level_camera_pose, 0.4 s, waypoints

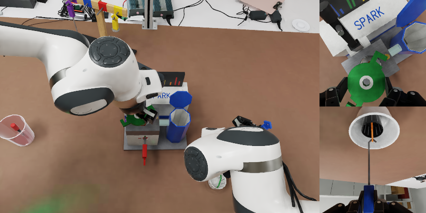R 353 627 281, 71 53 46, -55 1 84, 20. L -27 638 328, 11 98 17, 86 -1 -50, 68. Camera 848, 6 87 49, 100 -7 0
R588657320571553546445501584020 L493659332511598517586499450068

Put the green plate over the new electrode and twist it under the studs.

R588661321570553547446498584000 L497661336511598519587500451028
